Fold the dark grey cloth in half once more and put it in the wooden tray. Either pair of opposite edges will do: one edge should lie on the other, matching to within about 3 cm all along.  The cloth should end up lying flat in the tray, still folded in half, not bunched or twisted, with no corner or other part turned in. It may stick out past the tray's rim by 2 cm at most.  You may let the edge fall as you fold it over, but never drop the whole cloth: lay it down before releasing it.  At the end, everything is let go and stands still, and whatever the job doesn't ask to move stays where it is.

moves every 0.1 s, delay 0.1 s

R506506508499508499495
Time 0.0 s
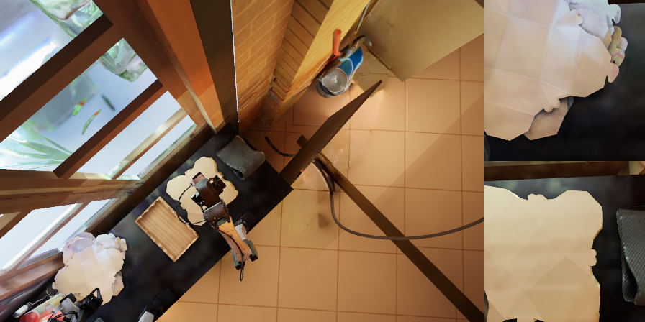C586 R459773243468588535574500567098 L331776120472590533574499567098

R511511515498517499495
R516516522497524499492
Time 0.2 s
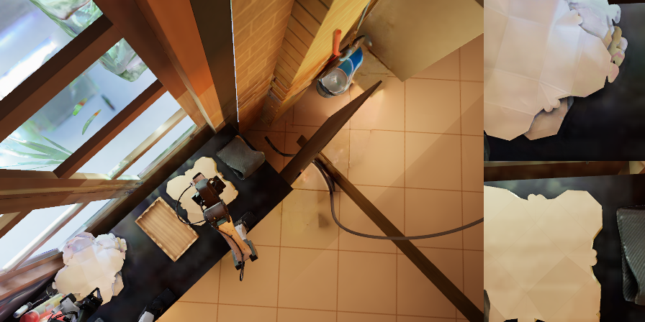C586 R460774243469588535576500565095 L331776120472590533574499567098

R519518527497528499494
R520517529497530499492
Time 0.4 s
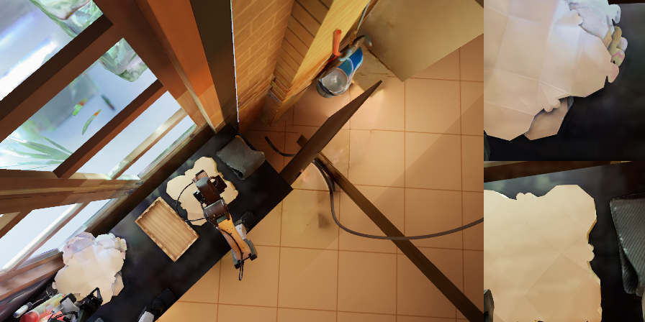C586 R462777245474590536583501556090 L331776120472590533574499567098

R520517529498530499494
R520516529498531500492
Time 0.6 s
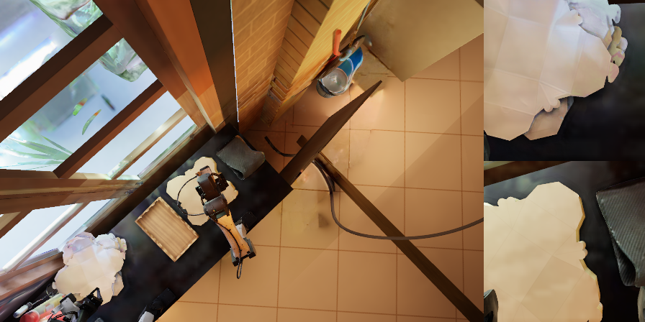C586 R465780249480591537590502545085 L331776120472590533574499567098

R521517529498531500494
R521517529498531500492
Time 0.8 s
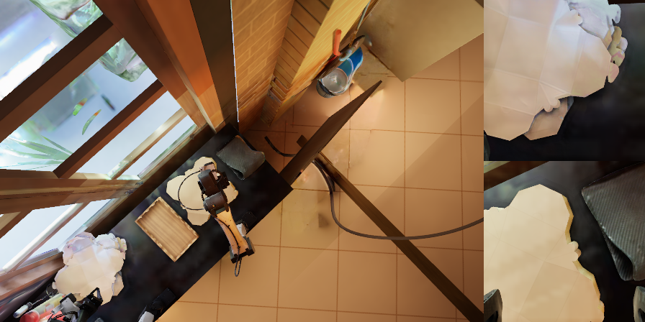C586 R467782253486592538595502531080 L331776120472590533574499567098

R521517528498531500494
R521518527497531500492
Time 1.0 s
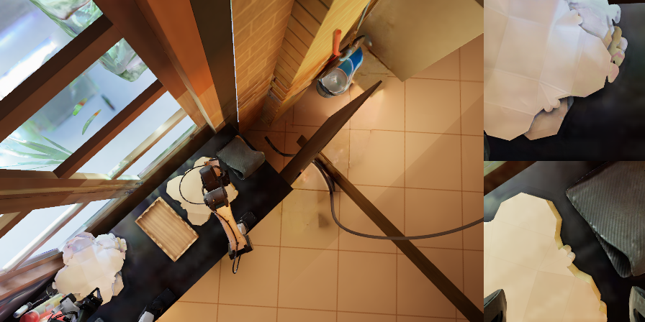C586 R470785257491592537598502517075 L331776120472590533574499567098

R522517527498531500494
R522515527498531501492
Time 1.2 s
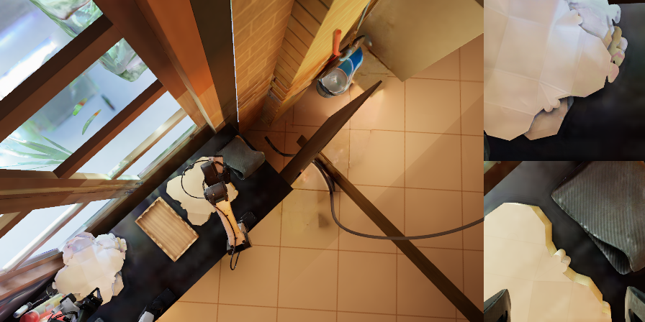C586 R472789261497594535600502503070 L331776120472590533574499567098

R522512527499531501494
R521510528500531501492
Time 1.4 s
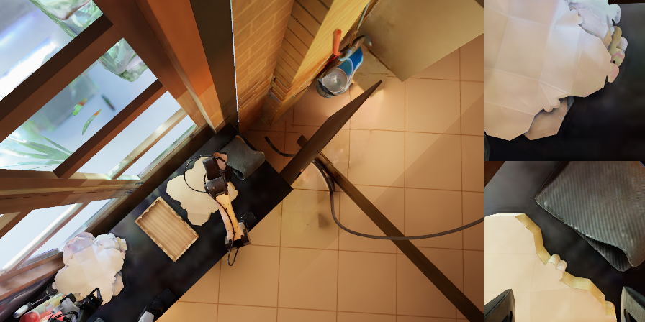C586 R475793264502595532599502489064 L331776120472590533574499567098

R521509528501531501494
R521509528501531501492
